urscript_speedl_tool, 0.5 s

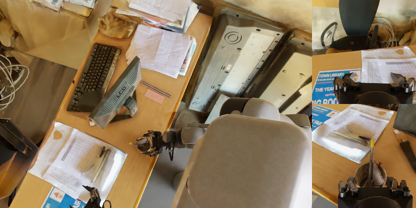R -59 1322 131, -67 74 -6, -8 0 100, 68. L -322 1237 -82, -73 55 41, 51 2 86, 89. Camera 1378, 0 97 24, 100 0 0

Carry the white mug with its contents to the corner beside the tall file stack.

speedl(in_tool([0.038, 0.008, -0.051, 0.00, 0.00, 0.00]), a=5) # right
rq_move(175) # right
speedl(in_tool([0.000, 0.000, 0.000, 0.00, 0.00, 0.00]), a=5) # left
rq_move(0) # left
